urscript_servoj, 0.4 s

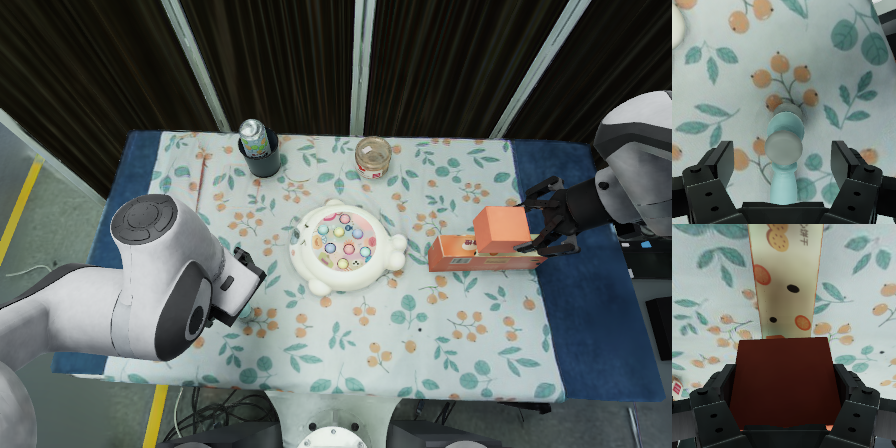R joints -7 3 -20 -137 36 119 -4, 428 -354 162, 2 54 -84, -100 2 -1, 60. L joints -8 -20 -7 -169 -9 147 70, 312 171 125, -3 -4 -100, -85 52 0, 64. Camera 146 -23 824, 41 1 -91, 0 -100 -1
servoj([-0.1167, 0.0535, -0.3543, -2.3920, 0.6199, 2.0850, -0.0776]) # right
rq_move(76) # right
servoj([-0.1415, -0.3576, -0.1189, -2.9441, -0.1537, 2.5659, 1.2210]) # left
rq_move(64) # left

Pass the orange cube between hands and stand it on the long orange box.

servoj([-0.1353, 0.1377, -0.3595, -2.3541, 0.6209, 2.0761, -0.1489]) # right
rq_move(195) # right
servoj([-0.1249, -0.3056, -0.1415, -2.9565, -0.0972, 2.6508, 1.2314]) # left
rq_move(63) # left
